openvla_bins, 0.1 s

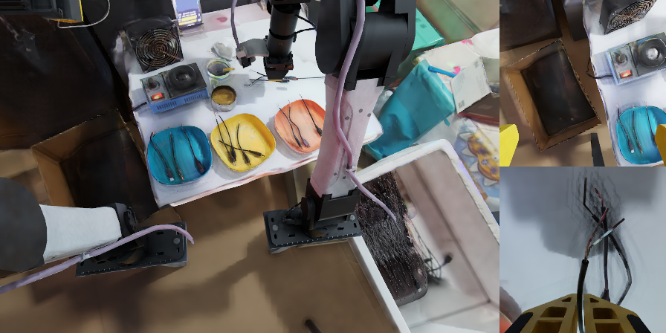R 62 -242 667, -7 42 90, -6 -91 42, 2. L -298 -204 333, -14 -8 99, 99 -9 13, 94. Camera 552, 7 -40 -91

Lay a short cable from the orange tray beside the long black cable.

128 130 131 127 128 128 0 128 128 128 128 128 128 255
